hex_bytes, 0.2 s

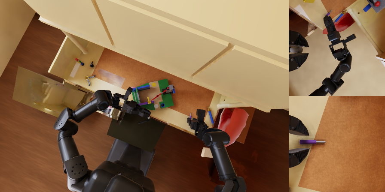R 365 1105 -55, 1 97 26, 100 1 -7, 28. L 29 938 -12, 92 -1 -40, -24 -81 -53, 13. Camera 1126, 0 99 12, 100 0 0

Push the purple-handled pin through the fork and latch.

8007FD819800800800B23800800800800800800FFF
